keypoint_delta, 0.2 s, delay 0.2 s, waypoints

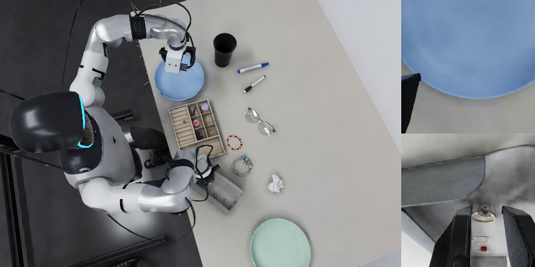R 30 897 67, 25 91 -32, 77 1 64, 20. L -76 801 478, -1 100 0, -99 -1 16, 83. Camera 913, 0 97 26, 100 0 0

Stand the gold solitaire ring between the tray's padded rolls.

R498503500515501511485500487 L500500501495500499504500498
